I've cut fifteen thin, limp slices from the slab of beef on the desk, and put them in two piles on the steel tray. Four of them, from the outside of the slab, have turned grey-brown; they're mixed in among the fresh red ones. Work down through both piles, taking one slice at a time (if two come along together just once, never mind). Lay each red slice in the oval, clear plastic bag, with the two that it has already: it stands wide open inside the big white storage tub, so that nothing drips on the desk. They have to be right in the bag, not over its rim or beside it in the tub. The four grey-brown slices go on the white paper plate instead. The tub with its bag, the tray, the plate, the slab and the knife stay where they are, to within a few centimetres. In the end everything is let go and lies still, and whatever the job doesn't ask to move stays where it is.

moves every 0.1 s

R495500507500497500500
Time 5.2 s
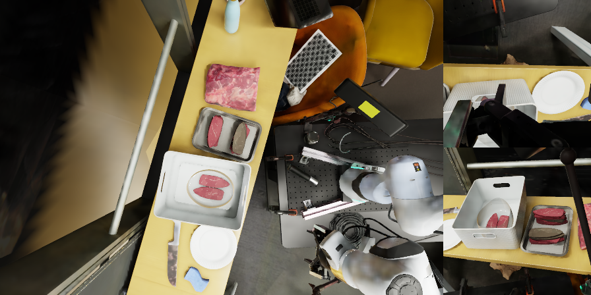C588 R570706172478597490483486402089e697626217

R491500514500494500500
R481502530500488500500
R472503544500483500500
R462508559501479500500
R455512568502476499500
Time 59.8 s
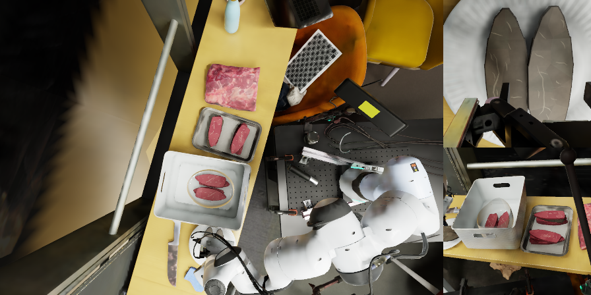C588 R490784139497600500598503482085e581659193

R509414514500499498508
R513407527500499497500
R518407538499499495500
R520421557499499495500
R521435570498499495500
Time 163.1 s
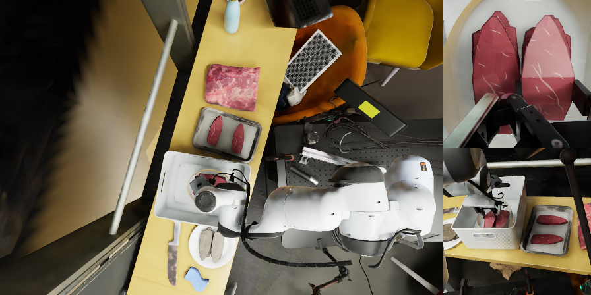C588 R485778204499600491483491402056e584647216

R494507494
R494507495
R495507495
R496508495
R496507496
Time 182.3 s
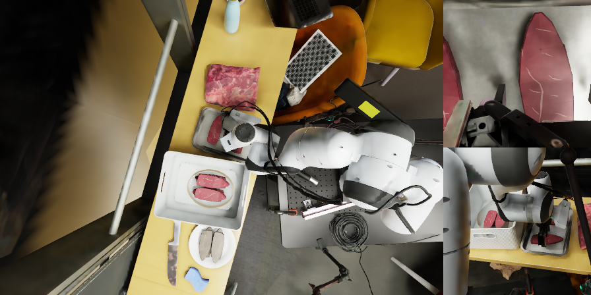C588 R518795268499600500595501468089e592643243

R501498499500492500500
R500498499500483500500
R500498499499484500500
R499498498499490500500
R499498498499495500500
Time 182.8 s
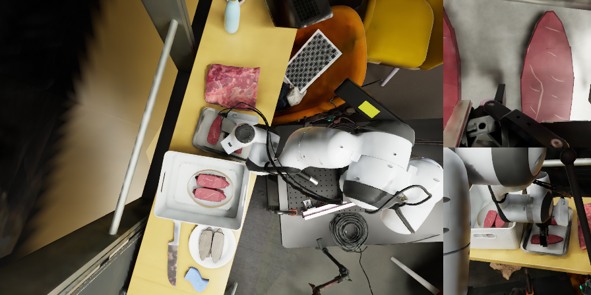C588 R518795268500600501598501481089e593643243

R500498499
R500498498
R500498498
R500498499
hold
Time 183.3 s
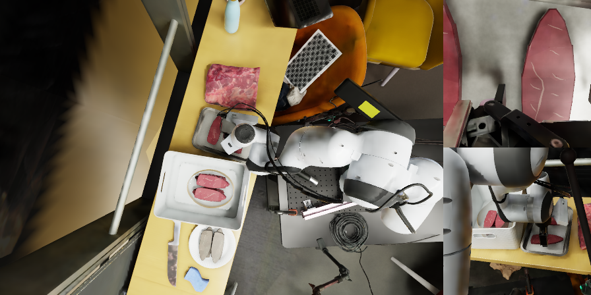C588 R518794267499600501599501483089e593643243

hold
hold
hold
hold
hold
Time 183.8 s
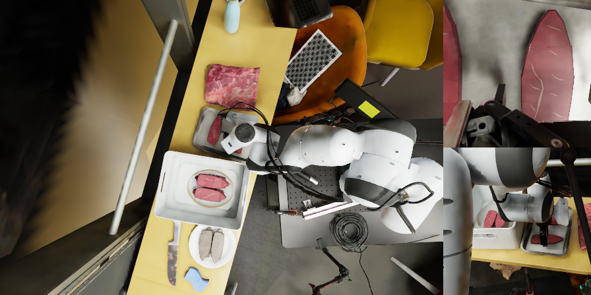C588 R518794267499600500599501483089e593643244

hold
hold
R499500500500500500460
R499501500500500500460
R499501500500500500460
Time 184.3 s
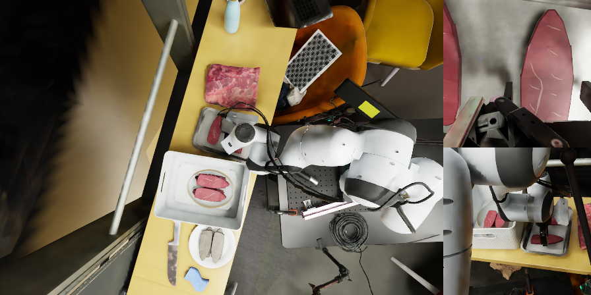C588 R518794267499600500599501483070e593643244

R499501500500500500461
R499501500500500500471
R499501500500500500479
R499501500500500500480
R499501500500500500480
R499495500
R499488500
R499473500500506500490
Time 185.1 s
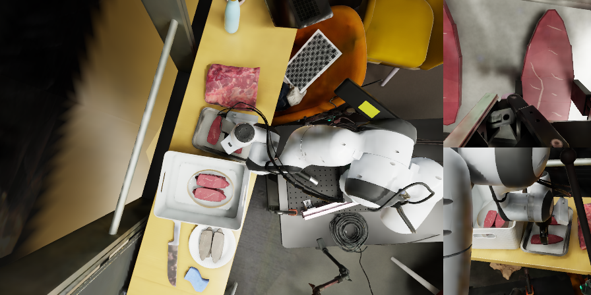C588 R518793268500600500599500483056e594642243

R499458500500512500490
R500438499500522500490
R501423497499530500490
R503414493499538501490
R504411490499542501490
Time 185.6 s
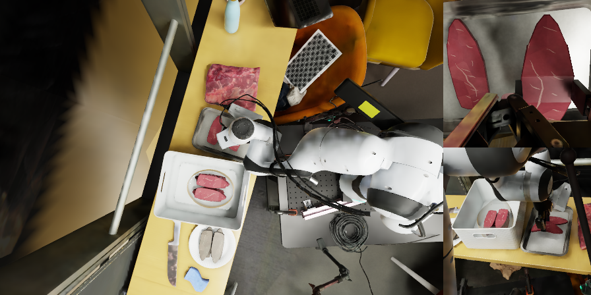C588 R515771269500600500590500456056e602632238

R505413487500545501490
R505416484500546500490
R501430477499544501490
R496443472499542501490
R492465472499535501490
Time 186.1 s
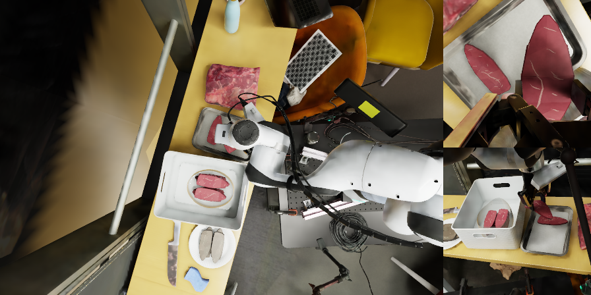C588 R515743263500600502557501418056e615622229

R490482474499530501490
R491495483499521501490
R494501491498513500490
R497502497498508500490
R497502500498505500490
